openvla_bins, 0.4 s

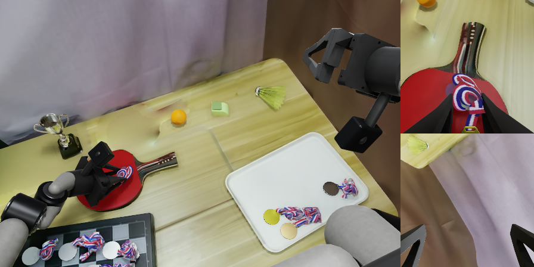R 198 -104 515, -34 -27 90, -90 -18 -40, 89. L -200 105 849, 64 -4 77, 57 69 -44, 29. Camera 825, 0 -54 -84

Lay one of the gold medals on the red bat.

128 128 128 128 128 128 253 118 141 144 128 129 128 127
